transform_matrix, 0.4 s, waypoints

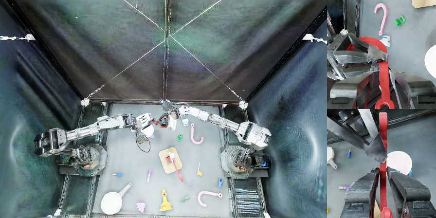R 165 41 254, -13 84 -52, 95 -5 -31, 9. L 167 63 275, 25 -67 -70, -19 67 -71, 23. Camera -219 16 1240, 44 -1 -90, 1 -100 1
right matrix: 0.284 0.950 -0.128 0.165 0.534 -0.045 0.844 0.041 0.796 -0.308 -0.520 0.254; gripper: 0.009
left matrix: -0.948 -0.194 0.252 0.167 -0.316 0.673 -0.669 0.063 -0.040 -0.714 -0.699 0.275; gripper: 0.023

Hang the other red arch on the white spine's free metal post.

right matrix: 0.281 0.951 -0.128 0.165 0.533 -0.044 0.845 0.041 0.798 -0.306 -0.519 0.254; gripper: 0.000
left matrix: -0.939 -0.244 0.241 0.149 -0.343 0.672 -0.656 0.099 -0.003 -0.699 -0.715 0.306
